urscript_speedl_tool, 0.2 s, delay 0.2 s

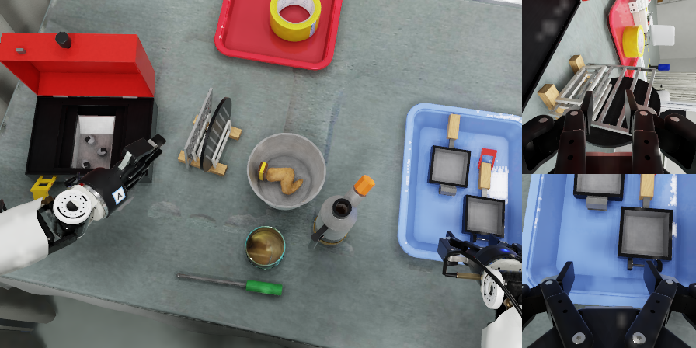R 380 975 191, 4 84 55, 100 1 -8, 75. L -192 927 351, 54 40 74, 35 -91 24, 33. Camera 1052, 0 95 31, 100 0 0

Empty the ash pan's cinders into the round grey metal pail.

speedl(in_tool([-0.050, -0.267, -0.070, 0.20, -0.01, -0.34]), a=5) # right
rq_move(164) # right
speedl(in_tool([-0.014, -0.102, -0.106, 0.27, 0.38, 0.82]), a=5) # left
rq_move(155) # left
